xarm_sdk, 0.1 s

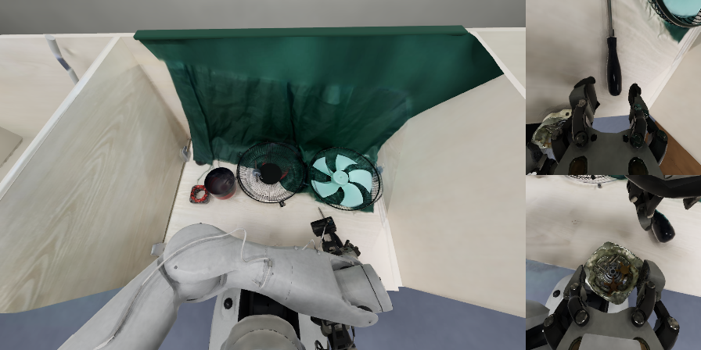R 130 -164 41, 85 17 -49, 19 -98 -1, 91. L 250 -237 62, 35 -28 -89, 26 -89 38, 54. Camera 232 10 676, 43 3 -90, 2 -100 -2
right.set_servo_cartesian([129.7, -163.9, 41.3, -179.3, -60.4, 10.4])
right.set_gripper_position(645)
left.set_servo_cartesian([249.6, -236.6, 62.1, 156.8, -13.9, 22.5])
left.set_gripper_position(383)

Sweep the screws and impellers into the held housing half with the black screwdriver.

right.set_servo_cartesian([155.5, -163.6, 44.0, -180.4, -60.9, 11.0])
right.set_gripper_position(358)
left.set_servo_cartesian([254.2, -230.6, 91.1, 156.5, -13.5, 22.5])
left.set_gripper_position(387)
